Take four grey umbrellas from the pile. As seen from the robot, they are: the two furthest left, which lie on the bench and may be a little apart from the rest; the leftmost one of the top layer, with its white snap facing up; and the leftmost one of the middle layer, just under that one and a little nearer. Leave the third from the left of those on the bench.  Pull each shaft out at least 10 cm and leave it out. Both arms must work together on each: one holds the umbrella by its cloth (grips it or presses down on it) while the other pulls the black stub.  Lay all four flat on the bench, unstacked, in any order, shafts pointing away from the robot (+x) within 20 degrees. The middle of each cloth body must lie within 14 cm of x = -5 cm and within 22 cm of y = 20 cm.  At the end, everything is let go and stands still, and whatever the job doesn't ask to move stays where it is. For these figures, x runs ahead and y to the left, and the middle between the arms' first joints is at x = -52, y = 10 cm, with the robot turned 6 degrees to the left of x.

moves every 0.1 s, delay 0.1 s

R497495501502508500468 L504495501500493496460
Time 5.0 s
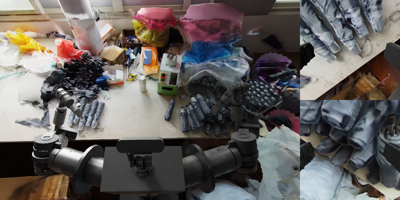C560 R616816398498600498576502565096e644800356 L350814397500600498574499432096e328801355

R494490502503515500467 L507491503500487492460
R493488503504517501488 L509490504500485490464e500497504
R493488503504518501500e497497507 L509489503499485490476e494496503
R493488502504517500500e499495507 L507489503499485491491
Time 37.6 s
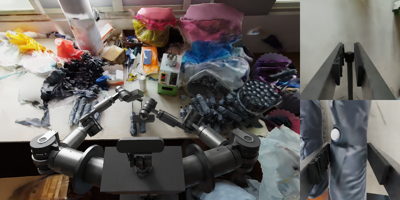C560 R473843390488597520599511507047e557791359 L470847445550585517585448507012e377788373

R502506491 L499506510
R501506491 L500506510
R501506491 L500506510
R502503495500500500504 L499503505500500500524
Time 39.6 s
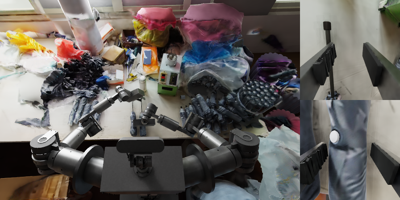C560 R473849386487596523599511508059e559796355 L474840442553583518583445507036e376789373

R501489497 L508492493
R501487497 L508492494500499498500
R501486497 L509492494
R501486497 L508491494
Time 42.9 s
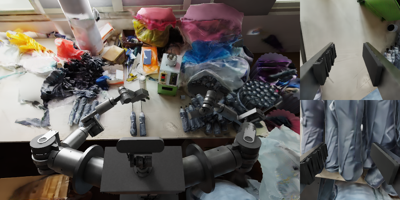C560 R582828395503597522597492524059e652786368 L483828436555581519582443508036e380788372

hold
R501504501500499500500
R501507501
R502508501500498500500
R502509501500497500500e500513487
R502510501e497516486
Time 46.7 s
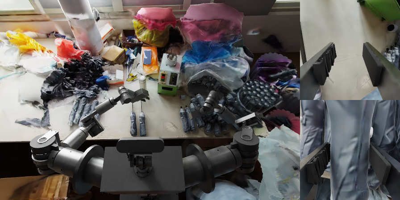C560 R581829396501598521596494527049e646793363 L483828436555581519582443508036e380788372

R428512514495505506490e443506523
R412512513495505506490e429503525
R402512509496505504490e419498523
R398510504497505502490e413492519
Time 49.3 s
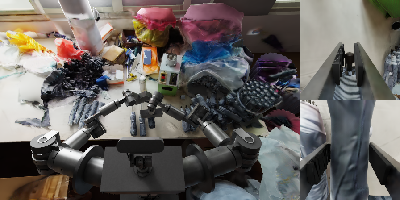C560 R492837399498598520600501509049e567788369 L490836435555581520582443508012e386789370

Re496506492 L501501499500501500488
Re497505493 L501500499500501500488
hold
R501503495 L501502505
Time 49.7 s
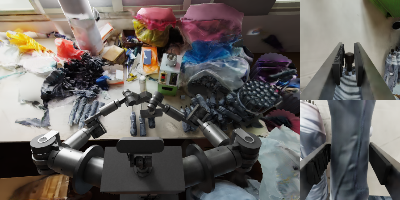C560 R492837399498598520600500509049e567789368 L490837435555581519582443508012e386789370

R501506490 L500505510
R501507488 L499505512
R502507488 L500504512
R502507489 L500504512
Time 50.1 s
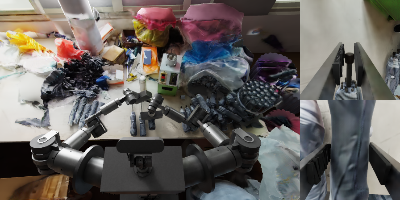C560 R492839395498598520600500509049e567792366 L490839439555581519582443507012e388787371

R501507489e498513484 L500505512
R501507488e498513483 L500505512
R501507486 L500505511
R502507488 L500504512
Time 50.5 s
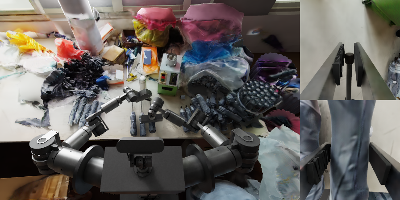C560 R492842390498598520600500509049e568795362 L490842444555581519582443507012e390784372

R502507489 L500504512
R502507489 L500504512
R502507488 L500504512
R502504493501500500504 L500501507500499500524
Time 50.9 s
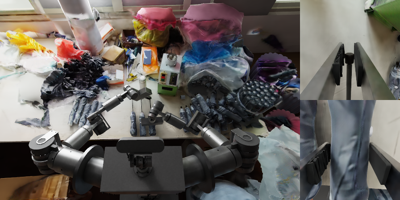C560 R493845385498598520600501509049e568798359 L489844449555581519582443507012e393781374

R501501499 L500499501500499500524
R501503504498502499500 L499497497500500500511
R501507506496502499490 L497495495
R500507507496502500490 L496494494
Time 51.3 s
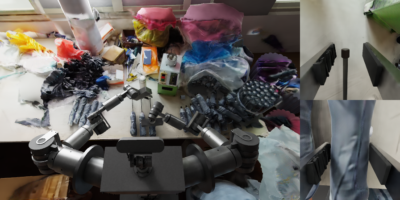C560 R493847385498598519600500509049e568799358 L489843449555581519582443508036e393781374

R500507507496502500504 L495494494
R500505505 L495494494
R501503503 L496494494
R501502501500500500514 L501495494500500499500
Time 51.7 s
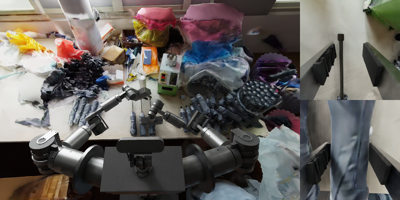C560 R492849387498599515600501508049e568798359 L487840446555581519582443508036e389784373

R501501501500500500514 L506496493500499498500
R501501500500501499506 L508496492500499497500
R501500500 L508496492
L508496492500499498500
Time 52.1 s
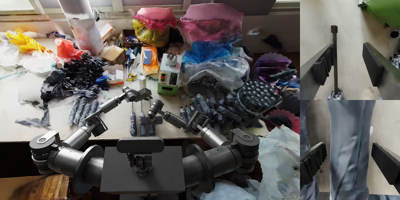C560 R492849387499599515600500508062e568798359 L490838443557580520580440508036e388786372

L509496491500499497500
R501495499 L508496491500499497500
R501489498 L508496492
R500492500 L505498496
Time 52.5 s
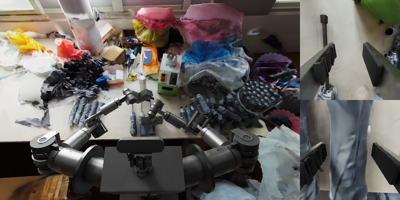C560 R493848387499599515600500508062e567798359 L493836440560577521578438509036e388788370

R500493500 L504498496500499499500
R500491499 L505497494501499498500
R500491499 L505498494
R500489498 L505495495
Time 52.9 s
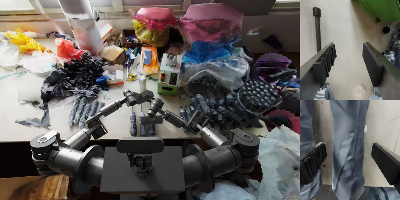C560 R493844386499599515600500508062e567797359 L496835437561576522576436510036e388789369

R500487498e496499497 L506491494
R500486499e495499497 L507489494
R500487498 L507489494
R500486498 L507489494
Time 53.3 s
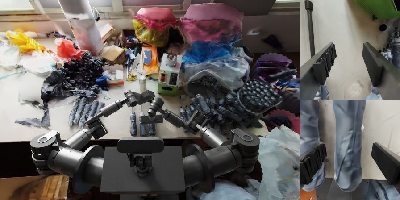C560 R493839386499599515600500507062e565796359 L498832435561576522576436510036e389789369

R499486498 L507489494
R499492499 L504494497
R500498500 L501498499
hold
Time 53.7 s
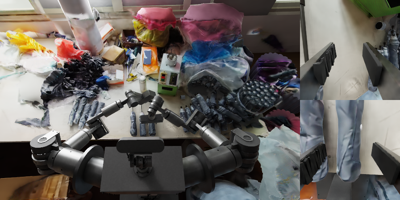C560 R493835385499599515600500508062e564794360 L500829433561576522576436510036e390788369

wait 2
R505500504e506501503
R517500514502500502500e521502512
R535500526504500503500e542503522
R553500532505500502500e559502528
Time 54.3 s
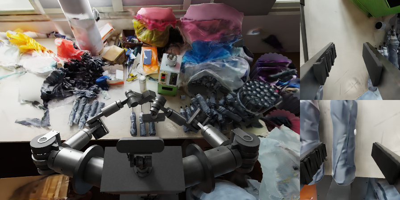C560 R498835389497599516600502508062e571795364 L500828433561576522576436510036e390788369

R566500532505500501500e573499529
R576500526504499501500e583495525
R583501516503499500500e589491518
R585502505501499498500e588487510
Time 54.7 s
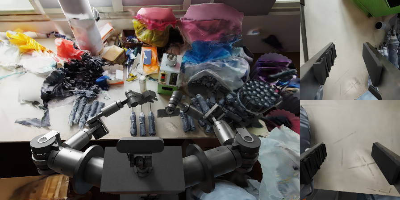C560 R526834400494597522599504510063e602794374 L500828433561576522576436510036e390788369

R579502495500498497500e581485502
R569502488499498497500e569485496
R553502486e552488493
R532501491499500499500e531492495
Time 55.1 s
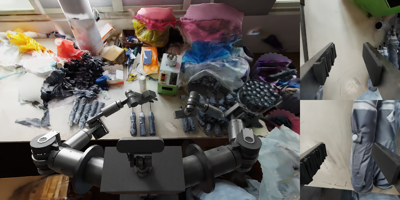C560 R556835396496598521599501513063e632789376 L500828433561576522576436510036e390788369

R512501497e511497498
R502500500
hold
hold
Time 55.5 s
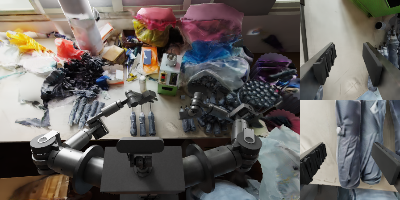C560 R562836395497598521599501513063e639787374 L500828433561576522576436510036e390788369

hold
R498504501
R496508501
R495509501e491516490
R495509502e489520486
R494510500
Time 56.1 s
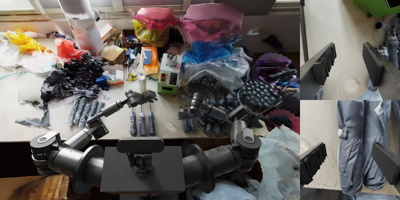C560 R560838396497598521599500513063e637790372 L500828433561576522576436510036e390788369

R495510501
R497509501
R499507501e495512489
R500507501e495513488
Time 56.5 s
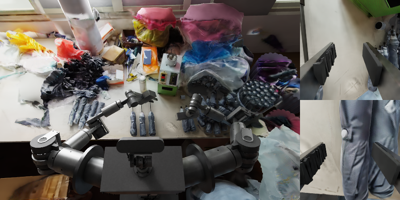C560 R559842397497598521599500513063e635794370 L500828433561576522576436510036e390788369

R499508500
R496508501
R493508500
R495509501
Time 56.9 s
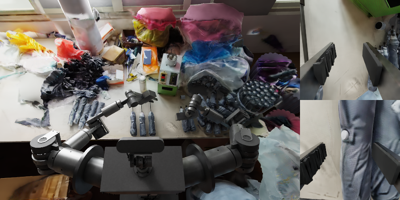C560 R557845397497598521599501513063e634797367 L500828433561576522576436510036e390788369

R499510501
R501510502e499507493
R501510502e499507492
R500509500
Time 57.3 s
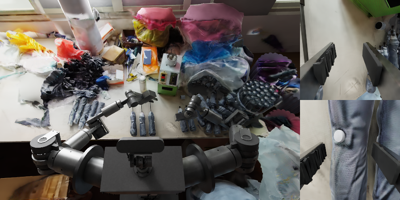C560 R557849398497598521599500513063e633799365 L500828433561576522576436510036e390788369

R501507501
R501504501
R500503500
R500502500500499500460
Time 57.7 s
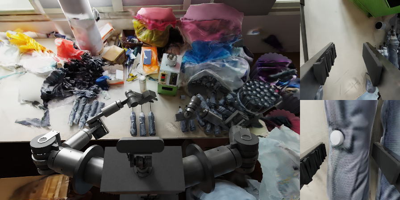C560 R557852398497598521599501513063e634800364 L500828433561576522576436510036e390788369

R500501500500499500460
R500500500500500499460
R500500500500500499460
R500494500500500500460
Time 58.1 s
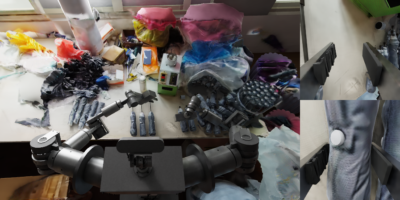C560 R557852398497598521599500513050e633800364 L500828433561576522576436510036e390788369

R501488499
R500486499
R500486498
R500486497
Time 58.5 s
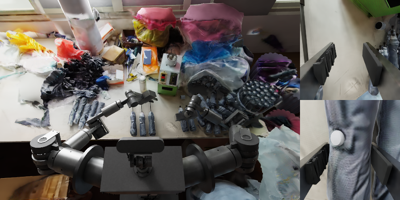C560 R557848398497598520599500513050e633799365 L500828433561576522576436510036e390788369

R500486497
R500486497
R500487498e495501500
R500492499e496503498
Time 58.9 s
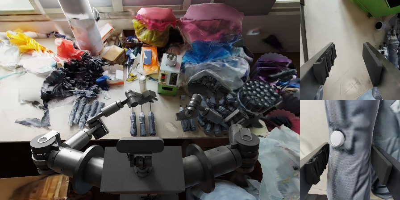C560 R557842396497598520599500513050e632798367 L500828433561576522576436510036e390788369

R499498499
hold
hold
R488501502e490499504
R459502506498500502490e467495515
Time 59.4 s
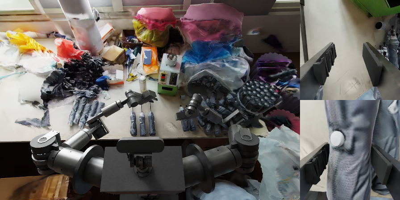C560 R556841396497598520599500513050e628798367 L500828433561576522576436510036e390788369

R427501509497500503490e440488526
R410497509e422480530
R410493508501499499490e418473526
R426491506503500498490e429471518
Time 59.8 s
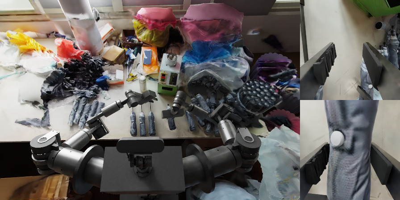C560 R526841400495598518599503513050e606793376 L500828433561576522576436510036e390788369

R454493504503500498490e455479510
R482496502e481491503
R497499500
hold
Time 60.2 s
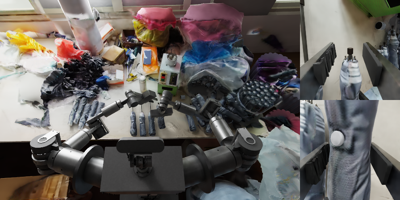C560 R510839401497598521599500513050e589785380 L500828433561576522576436510036e391788369

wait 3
L503504500
L506507499
Re495512489 L508508498
Re493515485 L508508499
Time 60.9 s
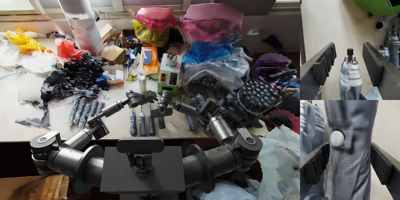C560 R510839401497598521599500513050e589786380 L502830433561576522576436510036e392788368

R499501498 L508508499
L508508499
Re493514485 L507508498
Re491518481 L507508498
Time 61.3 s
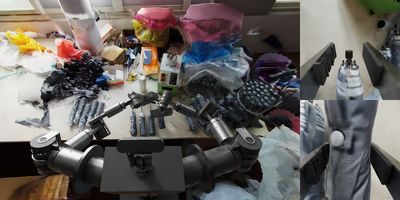C560 R510839401497598521599500513050e588789377 L505834433561576522576436510036e395788367

R499501498 L508509499
L508509499
L506506499500500499464
Re494511487 L504504499500500499464
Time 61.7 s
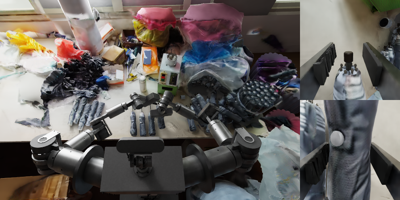C560 R510839401497598521599500513050e586792374 L508837432561576522576436510024e397788366

Re494510489 L502502499500500500488
L501501499500500501489
L500500499500500500489
hold
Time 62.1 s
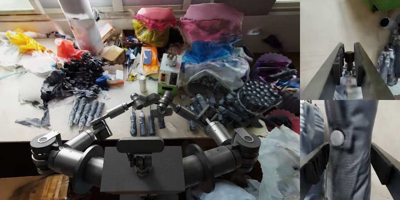C560 R510839401497598521599500512050e585794371 L508838432561576523576436510012e398788366

R501503495 L500503504
R502506490 L500506510
R502507488 L500507512
R501507488 L500507512
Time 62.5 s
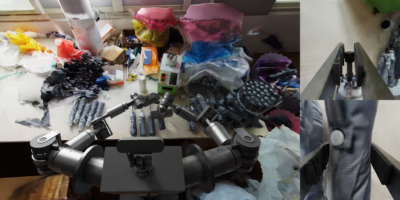C560 R510840398497598521599500512050e585796370 L508840435561576522576435510012e399786367

R501507488 L500506511e505489507
R502507488e499512486 L500506511e505488507
R502507488e499512486 L499506513
R501507487 L500506512
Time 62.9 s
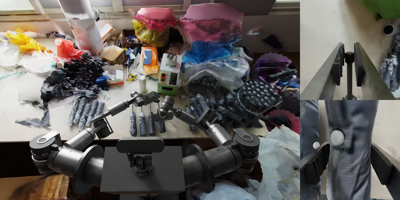C560 R511843393497598521599500512050e586799366 L508843440561576522576435510012e401783369

R502507488 L500506512
R502507488 L500506512
R502507489 L500506511
R502507489 L500506511
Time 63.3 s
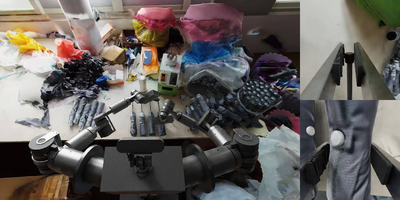C560 R511846388497598521599500512050e587802363 L507846445561576522576436510012e406778369

R501504493500500500504 L500502507500501500525
L501498501500501500525
R500503504500502500500 L499497499500500500511
R499507509500503500490 L497497499
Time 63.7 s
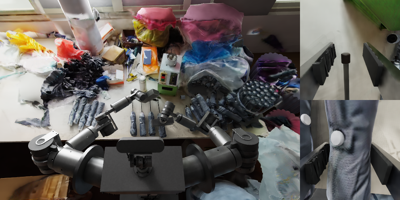C560 R512848386497598521599500512050e587803362 L507847447562576522576435509037e409775370

R499509510500504500490 L496497499
R500509509500504500504 L497497499
R500506506 L497497499
R500503504 L497496499e489500506
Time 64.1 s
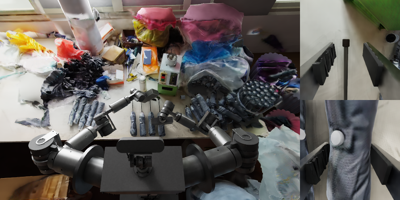C560 R511851390498598521600501508050e587803361 L506845447562576522576435509037e406777370

R501501502500500499515 L496497499e489500507
R501501500500500499514 L495497500
R500500500500500500505 L496496499
L497496499
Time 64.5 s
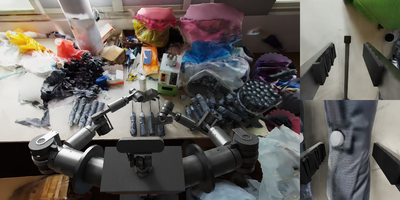C560 R511852390498598521600500508065e587803362 L505844446562576522576435509037e401778372

R501495499 L497497499
R501489498 L497497499
R500486498 L496497499
R500486498 L496496499
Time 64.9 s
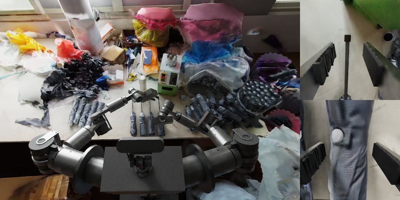C560 R511849390498598521600500508065e586803362 L503842446562576522576436509037e399779373

R500487498 L497496499
R500487498 L497497500
R500492499 L498498500
R500492499 L497494499500500500540
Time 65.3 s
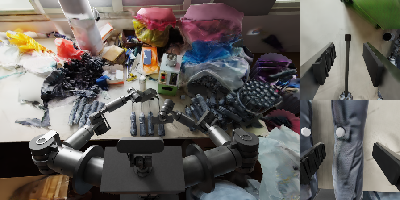C560 R511844389498598521600500508065e585801363 L502841445562576522576436509037e396780373

R500488497 L496489498500500500540
R500486497 L496487499500500500535
R500486498 L496487499500500500519
R500486498500500500532 L495487499500500500505
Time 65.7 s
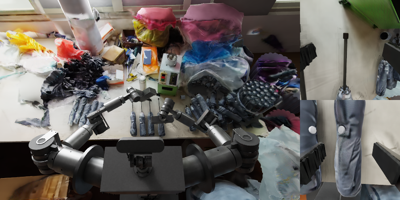C560 R512839387498598521600500508065e584800364 L501836445561576522576436509093e393780374

R500486498500500500532 L495487499
R499487498500501500510 L495487499
R499487498 L495487499
R500492499 L498492500
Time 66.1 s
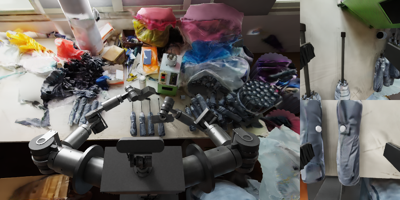C560 R512833386499598521600500508097e582798366 L499831444561576522576436509096e390780376

R500497500 L500498500
hold
hold
hold
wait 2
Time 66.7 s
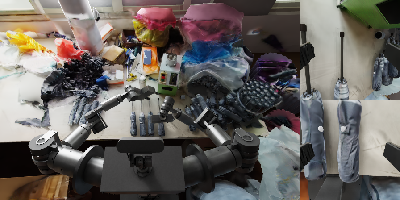C560 R511832386499598521600500507097e581798366 L498830444561576522576436509096e389780376

hold
hold
hold
hold
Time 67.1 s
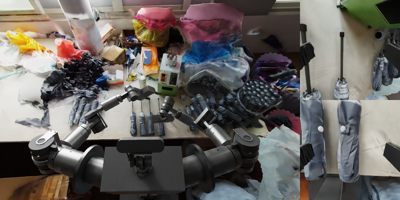C560 R511832386499598521600500507097e581798366 L498830444561576522576436509096e389780376

hold
hold
hold
hold
